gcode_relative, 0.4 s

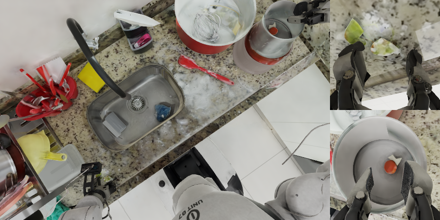R 402 -636 384, 58 29 -76, 25 -95 -17, 40. L 275 279 203, 11 -5 -99, -43 -90 -1, 54. Camera 355 -72 937, 5 -3 -100, -56 -83 0

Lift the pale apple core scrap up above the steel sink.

T1 G91 G1 X0.4 Y-0.1 Z0.4 A0.0 B0.0 C0.0 S40.7
T2 G91 G1 X0.0 Y0.5 Z-6.7 A0.1 B0.0 C0.0 S50.0
